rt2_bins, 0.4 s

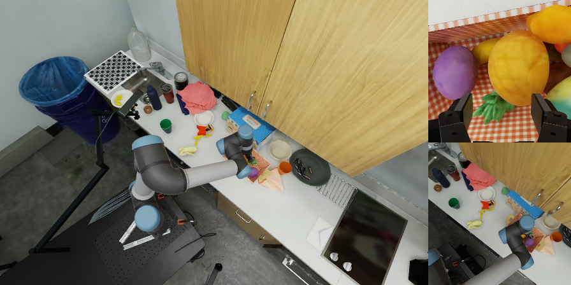R 614 -178 150, 4 -16 -99, 29 95 -14, 51. Camera 123 -327 1272, 35 29 -89, 64 -77 0

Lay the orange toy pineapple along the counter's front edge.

0 126 129 125 140 125 127 0
